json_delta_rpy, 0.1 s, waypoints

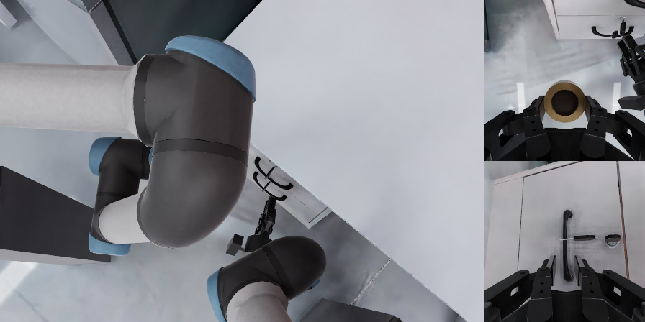R 273 -104 194, 95 10 -30, 31 -11 94, 24. L 235 88 397, 7 -3 -100, -34 -94 0, 48. Camera 60 -102 1585, 21 8 -97, 36 -93 0

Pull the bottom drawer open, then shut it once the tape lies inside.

{"right": {"position": {"x": 18.8, "y": 0.0, "z": -4.1}, "rotation": {"roll": 0.1, "pitch": 0.3, "yaw": -0.4}, "grip": 0.16}, "left": {"position": {"x": -2.3, "y": -11.2, "z": -9.4}, "rotation": {"roll": 0.1, "pitch": 0.4, "yaw": 0.4}, "grip": 0.10}}
